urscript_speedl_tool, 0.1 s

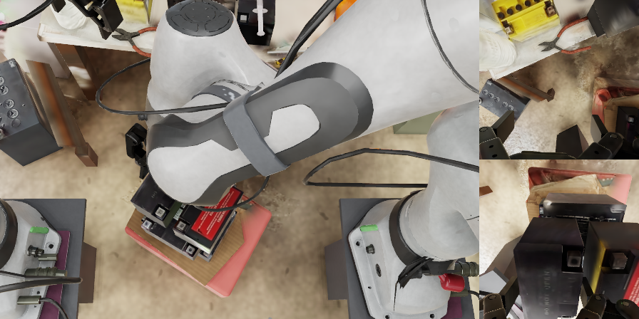R -69 747 185, -16 95 -27, 87 1 -49, 71. L -203 675 435, 0 100 0, 86 0 -51, 88. Camera 1216, 7 95 29, 100 -7 0

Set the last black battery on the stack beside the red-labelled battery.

speedl(in_tool([0.003, 0.013, -0.117, -0.03, -0.04, 0.02]), a=5) # right
rq_move(45) # right
speedl(in_tool([0.000, 0.000, 0.000, 0.00, 0.00, 0.00]), a=5) # left
rq_move(0) # left
